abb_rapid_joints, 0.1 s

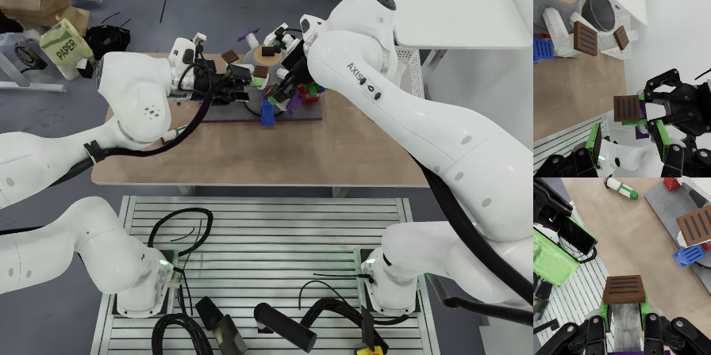R joints 2 -26 31 -122 41 114 -41, 360 -13 336, 6 51 -86, 89 -41 -19, 28. L joints -55 -43 11 -150 -48 158 -10, 352 49 367, 31 -83 -47, -6 -51 86, 59. Camera -192 25 1009, 43 -2 -91, 0 -100 2
T_ROB_R: MoveAbsJ [2.5,-26.2,30.6,-122.0,40.8,114.4,-41.4], vmax, fine, tool0;
T_ROB_R: g_MoveTo 28.5;
T_ROB_L: MoveAbsJ [-55.2,-43.5,11.5,-149.8,-48.0,157.6,-10.2], vmax, fine, tool0;
T_ROB_L: g_MoveTo 58.6;

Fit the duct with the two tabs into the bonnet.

T_ROB_R: g_MoveTo 0.1;
T_ROB_L: MoveAbsJ [-55.9,-42.4,11.5,-149.3,-49.1,158.6,-9.4], vmax, fine, tool0;
T_ROB_L: g_MoveTo 58.2;
